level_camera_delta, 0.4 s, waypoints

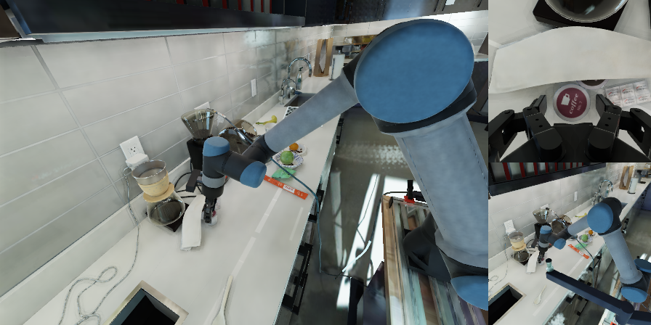R -172 540 509, -24 97 2, 6 0 100, 66. Camera 591, -5 54 84, 100 8 0

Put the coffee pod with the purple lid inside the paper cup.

R500500500500500500460
